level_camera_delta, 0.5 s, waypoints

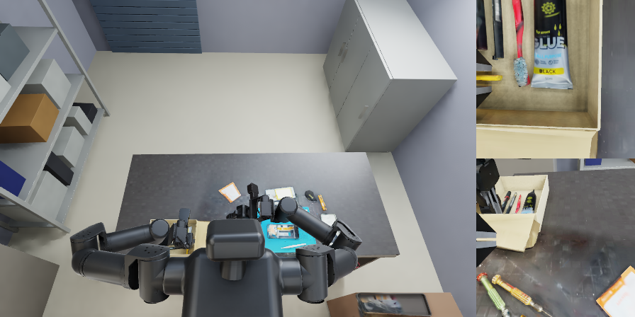R -20 1193 429, -72 69 0, 69 72 1, 3. L -222 1297 331, 0 100 0, 100 0 0, 17. Camera 1329, 1 84 54, 100 -2 0

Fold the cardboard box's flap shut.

R469583439498500518497 L439403527511501499544
